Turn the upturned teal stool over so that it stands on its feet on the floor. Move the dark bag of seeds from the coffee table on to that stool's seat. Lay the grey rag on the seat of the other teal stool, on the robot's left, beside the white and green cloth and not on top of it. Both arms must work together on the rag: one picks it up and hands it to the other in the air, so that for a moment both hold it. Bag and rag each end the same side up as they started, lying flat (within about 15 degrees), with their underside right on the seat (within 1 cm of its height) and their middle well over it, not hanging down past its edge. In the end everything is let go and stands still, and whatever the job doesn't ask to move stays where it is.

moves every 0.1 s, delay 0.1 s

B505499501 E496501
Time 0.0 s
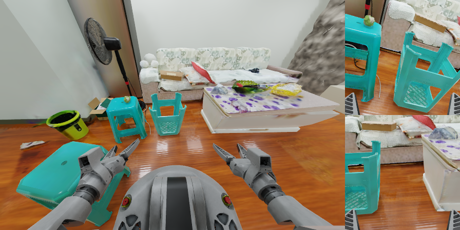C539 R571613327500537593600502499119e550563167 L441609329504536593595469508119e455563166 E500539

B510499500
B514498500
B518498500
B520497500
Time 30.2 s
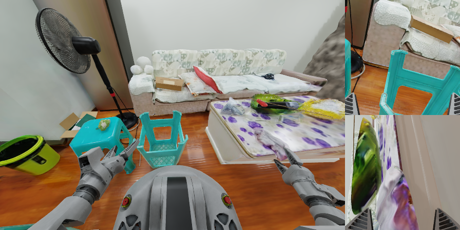C538 R653629324542526587489597476065e572582180 L440610329504536593595469508119e455564166 E500539

R504498499500501500460
R503498499501501500462
R503499499501501500469
R502501499500500500482
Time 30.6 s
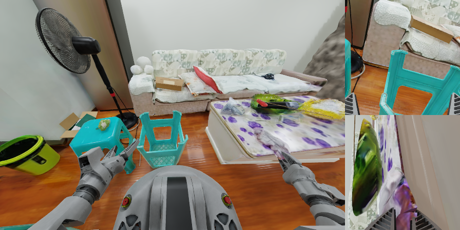C538 R653628324542526587489597477019e572582180 L440610329504536593595469508119e455564166 E500539

R502501499500500500482
R501501499500501500483
R501501498
R501500499
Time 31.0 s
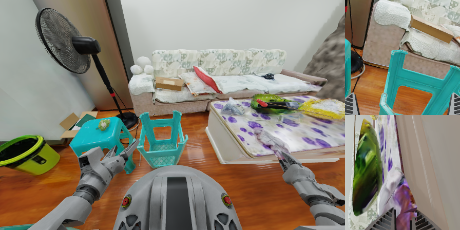C538 R653628324542525587489597477019e572583180 L440610329504536593595469508119e455564166 E500539

hold
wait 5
R500497500
R500493500
R498483502501499499490 Le480496497
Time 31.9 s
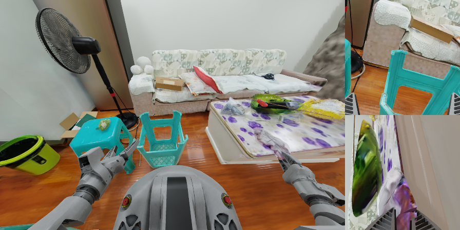C538 R654628324543526587488597477019e572582180 L440610329504536593595469508119e454564166 E500539

R495475504502497499490 Le473495496
R493464508503497499490
R490459510503497499490
R491468508503497499490 Le476494498
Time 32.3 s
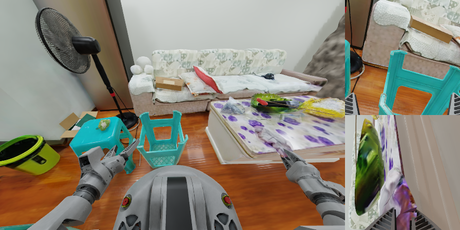C538 R652619325541526588489597477018e573580178 L440610329504536593595469508119e448563165 E500539

R493468507503497498490 Le470493498
R492468506502497499485
R490468507502497499485
R489469507502497499485
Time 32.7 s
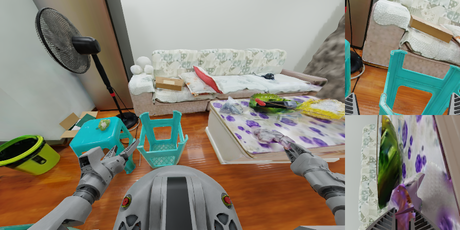C538 R650607327539522590492598480016e574578177 L440610329504536593595469508119e443562165 E500539

R489466508502497500490 Le481495500
R490469507501497500490 Le480495500
R486472510501496499490 L503499502500502500489
R482472513501496499490e503502502 L504497505501502499489
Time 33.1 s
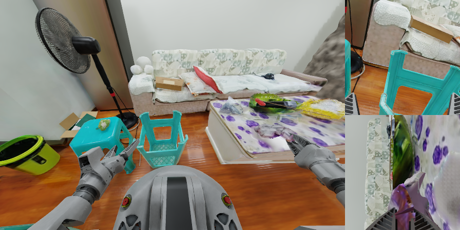C538 R646595330535520591493598482016e576577176 L440610329504536593595469508116e439561165 E500539

R483475512501496500490e503503503 L505496506501502498495
R481475514502496500490 L508494509502504497489
R476476517502494500490 L511492513503506497489
R475476518502494500490 L511492514503506497494
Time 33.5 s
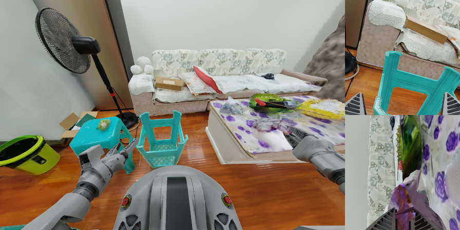C538 R639587335530519593494598482016e578577177 L442608332509534594594467503099e437564166 E500539

R474479519501494499490 L514490517503507497489e477518515
R471481521501494500490 L516488520503508496489e474521519
R470481522501494500490 L517487523504509496495
R479487515501496500490 L512491516503506497500
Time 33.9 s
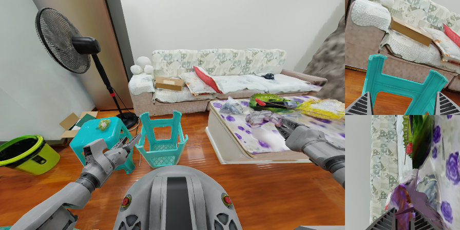C538 R630580342523519595496598482016e583579180 L447605338520530593592462493083e431571172 E500539

R477489515501495500490 L514490517503507498500
R472489518500494500490 L520487520504509498500
R467486522500493500490 L523484524505510498500
R476489515501495501490 L515488517503507498500
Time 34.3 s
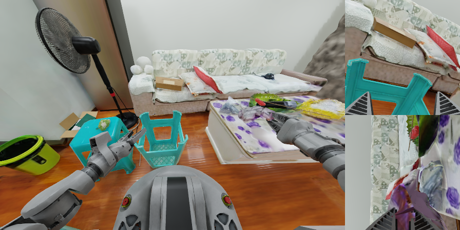C538 R620576348517519597498598481016e587581184 L454601345531524592589459481083e425578180 E500539

R475490515501494501490 L517488517503507500500
R470492518500493500490 L523487519504508501500
R465489521500493500490 L528485521504509501500
R476491515500495500490 L518489515503506501500
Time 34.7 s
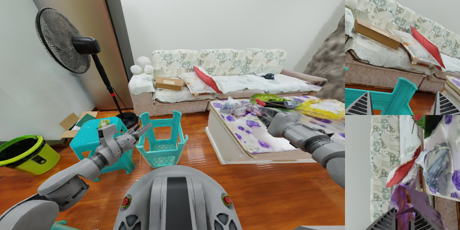C538 R609574356508520598498598480016e594583190 L463596352542520589586460468083e419586191 E500539

R476491514500495500490 L519489514503506502500
R471494517500494500490 L526489516503507504500
R464493520500492500490 L530487518504508505500
R476493514500494500490e509508519 L519490513503505504500
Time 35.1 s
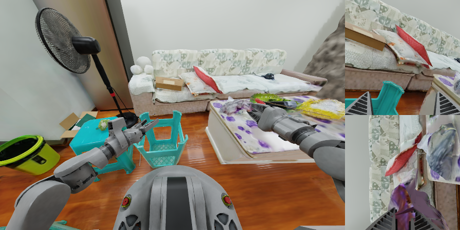C538 R598572362501521598500598479016e599585197 L474592358550517585583464458083e414591202 E500539

R476495513500495500490e507508520 L518491513503504505500
R469497516499494500490 L526490515504505507500
R466495519500493500490 L530488517505506508500
R477494514501495499490 L519491513503504506500
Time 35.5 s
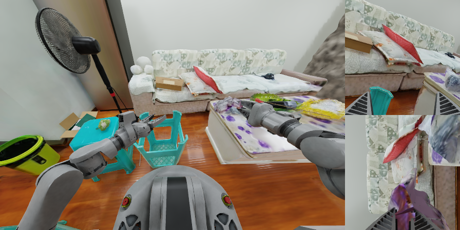C538 R589571367494523597501597477016e602587204 L483589362554517582582470452083e411594212 E500539

R477496512500495499490 L519491512503504506500
R470498514499494500490 L526490513503505507500
R465496517499493500490 L529487516504506508500
R476496512500495500490 L518490513503504506500
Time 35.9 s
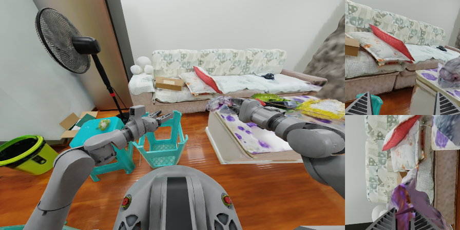C538 R578571372487524596503597476016e607588213 L494586366559519578580478445083e409596226 E500539

R476496511501495500490 L517490512502503507500
R469499513500494500490 L525491512501503508500
R465497515500493500490 L531486513502504509500
R477495511500496500490e503503522 L519488511502502506500
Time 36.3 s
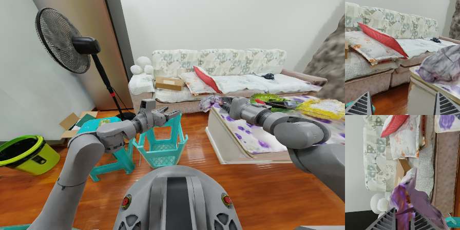C538 R567572376479525595505597476016e610588222 L504583369562523575578486440083e409597242 E500539

R477496510500496500490e501504522 L518488510501502506500
R474496511501495500490 L522492508499502507500e506492548
R475496512501496499490 L522488508500502507500e505488550
R484496508501497499490 L510491509501501506500
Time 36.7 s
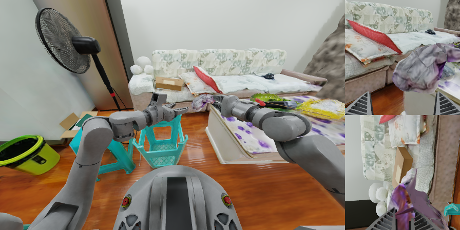C538 R556572380473526593507596475016e611589230 L514580372563529572577492436083e413597259 E500539

R488494507 L508493507500500505500
R487497506501498500490 L509496505499500505500
R488497505501497500490 L510495503500500504500e504490526
R491497505 L507496503500500504500e496487521
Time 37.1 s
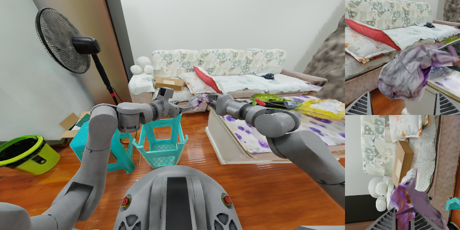C538 R551571383471526592508597475016e612589236 L521577373563533570576496435083e418595272 E500539

R489499503 L501497506500499504500
R492498502 L499498505500499503500
R495497502500499500490 L501499503e493490511
R495497502 L501500502500499502500e490487511
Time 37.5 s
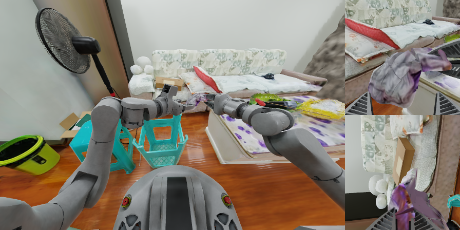C538 R548572384469526592508597475016e612589238 L523576374562535570575498434083e419592277 E500539

R493499502500498500490 L498499505500498503500
R493500502 L499498505500499503500
R494500501 L500500503e490487511
R495499500 L498501502e486488506
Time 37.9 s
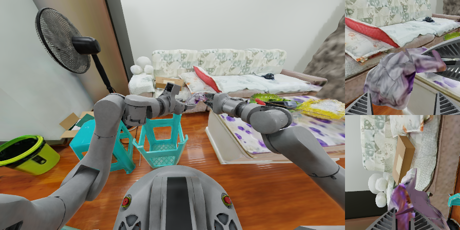C538 R547572385468526591509596475016e612589240 L525575374561537570575499434083e419590281 E500539

R497499500 L492501505
L494502504
L495501503
L495501503
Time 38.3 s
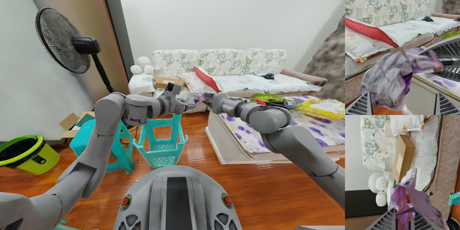C538 R546571385468526591509596475016e612589241 L525575374561537570575500434083e416587282 E500539

L497501502
L498501501
hold
hold
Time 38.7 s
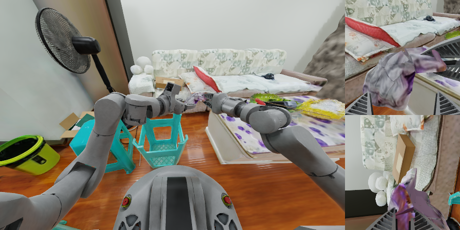C538 R546572385468526591509596475016e612589241 L524576375560537571576500435083e415587282 E500539

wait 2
L501501501502500502500
L502502502506499504500
L503501504511498508506
L505502504514499510506e480477509
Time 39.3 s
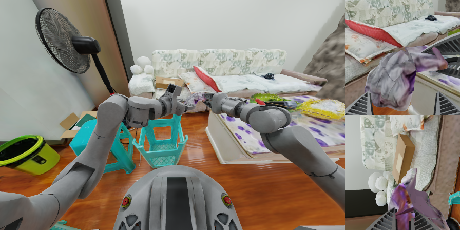C538 R546572385468526591509596475016e612589241 L525577375558536573577507436084e414586283 E500539

L505502505515499511507e479473513
L499499510516497511505
L501498510516498511506
L504499508516499511500
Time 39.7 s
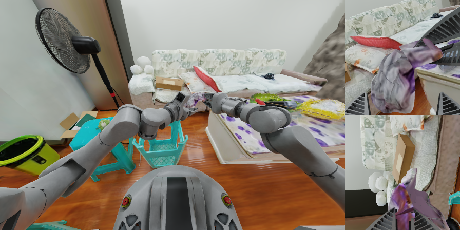C538 R546571385468526591509596475016e612589241 L527580377551530581575531441091e410579287 E500539

L506499510514499510500
L507499513513498508500
L509500523508498505500
L512501527504499502500
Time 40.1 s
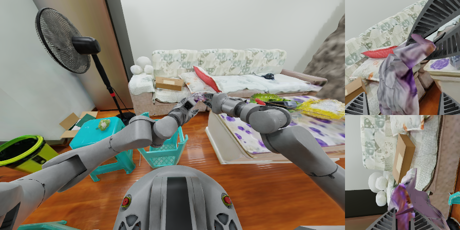C538 R546571385468526591509596475016e612589241 L530582381547522586570550449094e411576291 E500539

L512499525
L510499519
L508498516
L507499513
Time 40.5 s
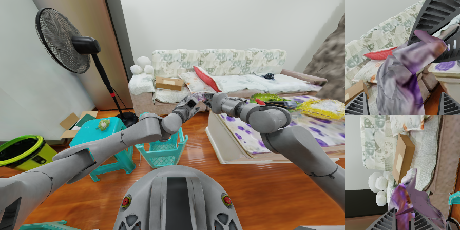C538 R546571385468526591509596475016e612589241 L534583389546520587570552451094e416574296 E500539

L506499511
L505499508
L503498505
L503498505
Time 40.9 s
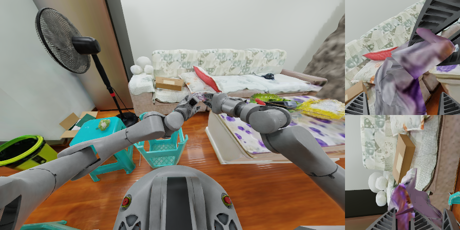C538 R546571385468526591509596475016e612589241 L536583393546520587570552451094e418574298 E500539

L503498506
L503498506
L503499506
L503499505
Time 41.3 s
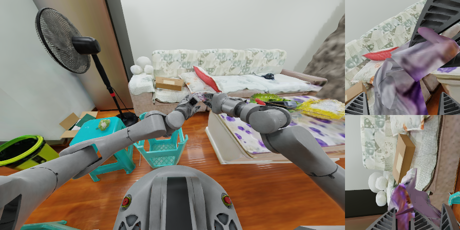C538 R546571385468526591509596475016e612589241 L537584395546520587570552451094e419573299 E500539

L502498503
L501497501
L500497501
L500498501
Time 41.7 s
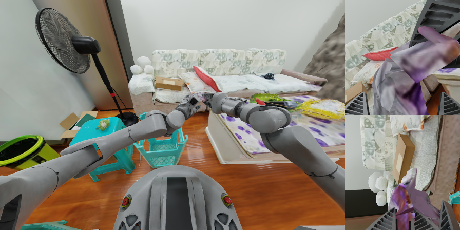C538 R546571385468526591509597475016e612589241 L537584395546520587570552451094e419573299 E500539

hold
hold
hold
hold
L500500500500500500460
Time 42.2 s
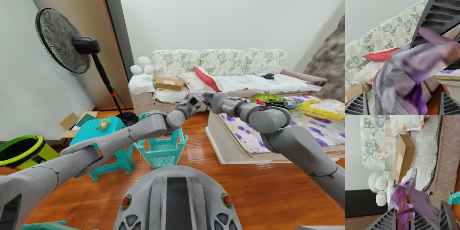C538 R546571385468526591509597475016e612589241 L537583396546520587570552451094e419573299 E500539

L500500500500500500460
L500499500500500500460
L500500500500500500460
L500500499500500500460
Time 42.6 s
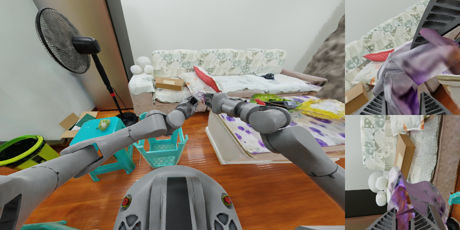C538 R546571385468526591509597475016e612589241 L537583396546520587570552451041e419573299 E500539

L501501498499501500464
L501501498499501500465
L502501498500501500465
L502501498
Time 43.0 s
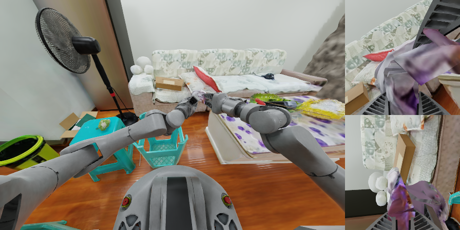C538 R546571385468526591509597475016e612589241 L537583396546520587570552451036e419573299 E500539

L501501498
L501501498
L502501498
L502501498
L501501499
L501501499
L502501498
R501500500500500500534 L502500498
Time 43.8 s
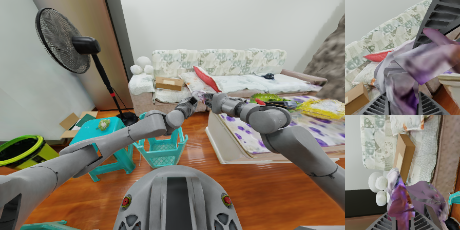C538 R546571385468526591509596475016e612589241 L537583396546519587570552451036e418573299 E500539

R501500500500500500534 L501501499
R501500500500500500527 L502501498
R500500500500500500505 L501500499499500500468
L500499500500500500468
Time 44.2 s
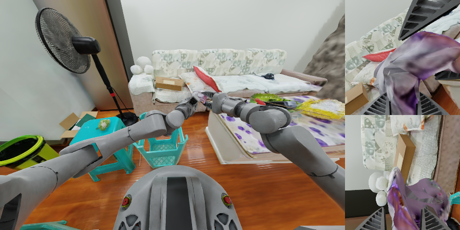C538 R546571385468526591509597475047e612589241 L538584396546520586570552451034e419573299 E500539

L499498500500499500468
L499499501
R502499495500500500526 L500499500
R503498490500500500526
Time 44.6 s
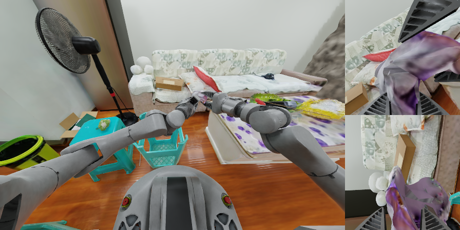C538 R546571385468526591509597476052e612589240 L538583396546520587570552451033e419573299 E500539

R505498480500499500527 L494500501
R507497473499499500515 L488498501499498499490
R507500469498499500508 L477496500498495497490
R506500469 L470495498498493496490
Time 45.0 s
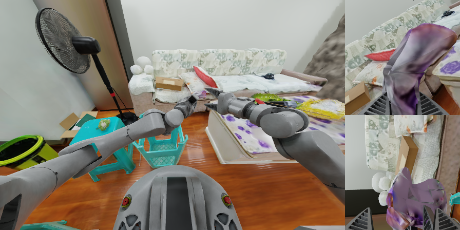C538 R550567378468525591509597477083e612588233 L534581396544519587572551452033e417573298 E500539

R504503477 L465496497498493496490
R501504485 L464497497497493496490
R501502490 L464497498497492497490
R501501494 L465497497497492497490e495515481
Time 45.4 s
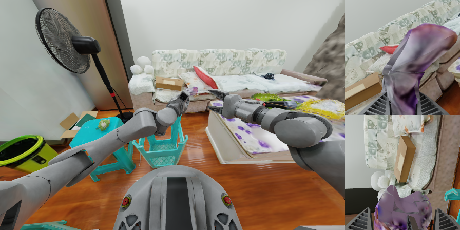C538 R551566370467526591509597476083e611588224 L520577396536519591579545459033e413576292 E500539

R500502497 L465496497497493496490e496516480
R500502499e504495497 L466498496496493496490
R499502499e505494497 L478501496497496497490
R500502499 L478500497498497498490
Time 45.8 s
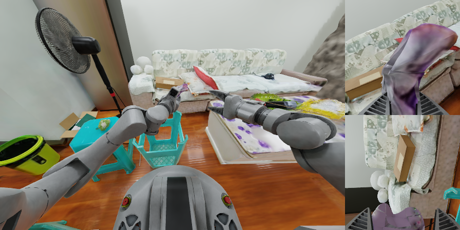C538 R551567369467526591509597476083e611588223 L506574396528520594585539466033e411581286 E500539

L470498499498496498490
L464498500497495498490e492507483
L477502499498496498490e497507488
L479505499498499499490
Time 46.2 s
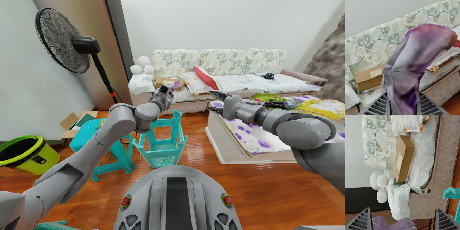C538 R551567369467526591509596475083e611587223 L494572396523521595589536471033e407582281 E500539

L471503501498499499490
L463502503498498500490
L478505501
L478506503498501501490
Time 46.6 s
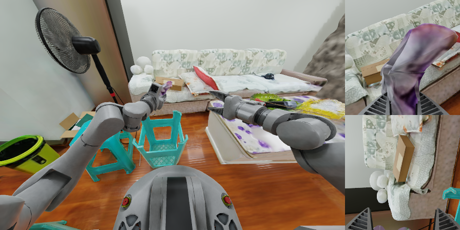C538 R551567369467526591509596475083e612587223 L483572397521523595590534472033e400579275 E500539

L471506504498503501490
L462508506498502502490e467471475
Re504496499 L475510504498501502490
Re504496499 L474510505498501502490
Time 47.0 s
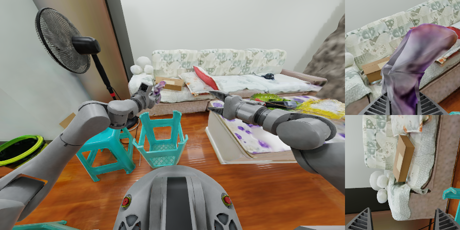C538 R552567369467526591509597476083e612587223 L471573399524525594588536468033e390571266 E500539

L469508506498503501490
L462511507497503502490
L473511504498501502490
L472510505498501503490
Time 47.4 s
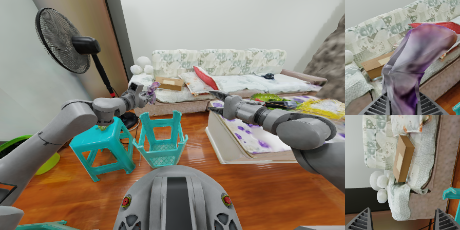C538 R552567369467526591509596475083e613586223 L461574401527527592586536464033e384563259 E500539

L468508506498503502490
L460509508498502503490
L473511505e496492488
L473510504498502502490e497494489
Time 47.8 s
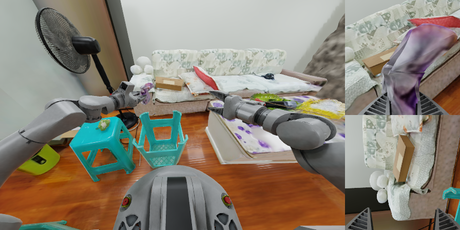C538 R551567369467526591509596475083e613586223 L449576403529530591584538461033e380556253 E500539

L468508505498503502490
L460511506498502503490
L473510503
L473509500499502503490
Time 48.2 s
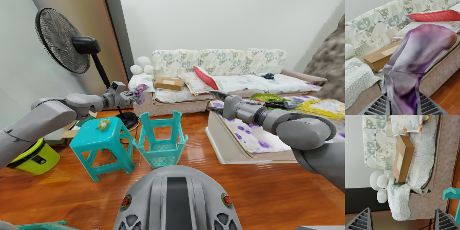C538 R551567369467526591509596475083e613586222 L437578405531533589581539457033e378552249 E500539

L468508499499503504490
L460511499498503505490e499498490
L475510499498502503490e500504494
L475508496499502503490
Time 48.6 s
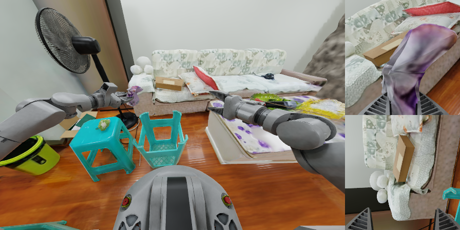C538 R551567369467526591509596475083e613586222 L426580405533535587577543453033e378550246 E500539

L469506493499503505490
L462511492498504506490
L475510494499502504490
L474508493499502505490e500505494
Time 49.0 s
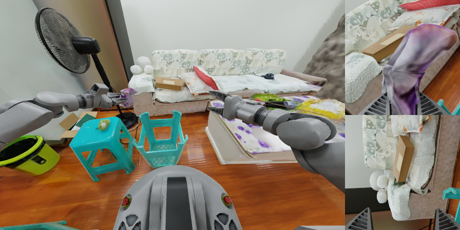C538 R552567369467526591509596475083e613586222 L415582403535538585572547449033e377549243 E500539

L470508490499504507490e500505493
L463508489500504507490
L474507492500502504490
L474509491499502504490
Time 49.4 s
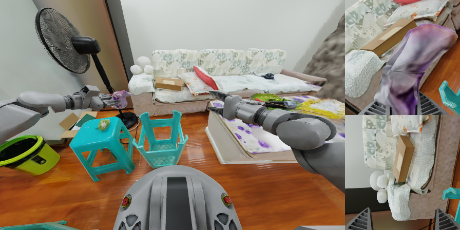C538 R552567369467526591509596475083e613586222 L404584399536542583565553446033e377549241 E500539

L469508489499504507490
L463508488499504508490
L474506492499502505490e500503500
L475507491500502506490e501506498
